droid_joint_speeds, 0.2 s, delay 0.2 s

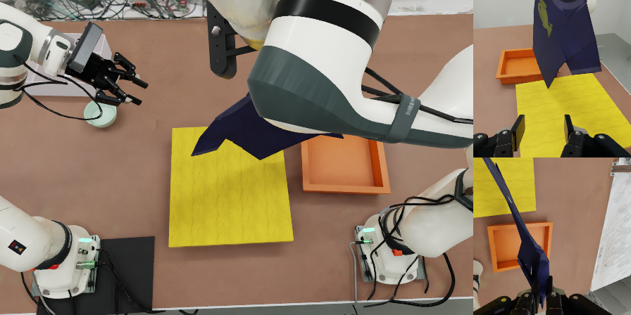R joints 38 2 41 -66 -33 56 -24, 239 -131 633, 39 -32 -86, 92 4 40, 12. L joints -35 -29 15 -143 -53 111 105, 324 212 403, -21 -80 -56, -97 25 0, 50. Camera -159 -10 1099, 39 -2 -92, -4 -100 1

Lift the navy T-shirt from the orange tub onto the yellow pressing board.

[0.02, 0.03, 0.01, 0.02, -0.03, -0.03, -0.01, 1.00, 0.00, -0.01, -0.01, -0.01, -0.01, 0.02, 0.02, 0.43]
